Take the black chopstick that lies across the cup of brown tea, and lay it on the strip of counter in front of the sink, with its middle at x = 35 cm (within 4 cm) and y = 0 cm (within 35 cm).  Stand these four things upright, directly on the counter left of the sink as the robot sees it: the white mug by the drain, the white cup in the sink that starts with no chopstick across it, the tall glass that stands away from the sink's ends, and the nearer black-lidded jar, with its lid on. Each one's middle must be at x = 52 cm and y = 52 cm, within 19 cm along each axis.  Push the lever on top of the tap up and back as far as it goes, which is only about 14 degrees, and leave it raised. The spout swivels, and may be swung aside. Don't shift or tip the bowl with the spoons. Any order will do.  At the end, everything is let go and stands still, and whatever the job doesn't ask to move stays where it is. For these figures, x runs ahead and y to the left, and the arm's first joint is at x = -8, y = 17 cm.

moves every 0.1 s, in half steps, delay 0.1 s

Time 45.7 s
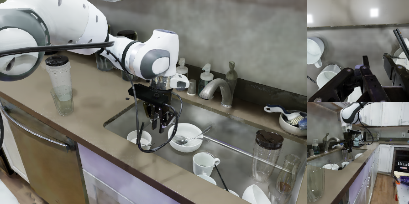C532 R508641428494599491421501561030e435531353

R590544477491494503500
R590544477493494504500
R588546476495494503500
R587548476495494503500
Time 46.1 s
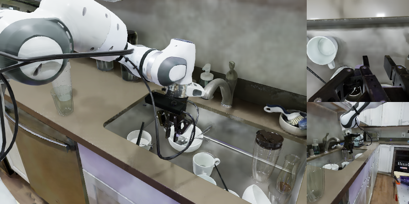C532 R520648424493599485421504561030e443536359

R585552475495494503500
R582554476495494503500
R578562477493494502500
R569566477493494502500
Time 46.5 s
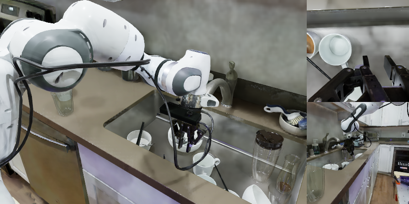C532 R531656419492598481421505561030e450542363

R562564481493494502500
R550550486495494503500
R538544491498494501500
R527538493502494501500
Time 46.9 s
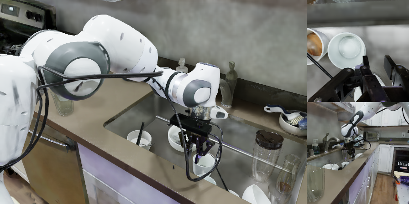C532 R538666415491597477421507560030e456548367

R520532496502494501500
R520528497504494499500
R518520501505494497500
R518518501505494497500
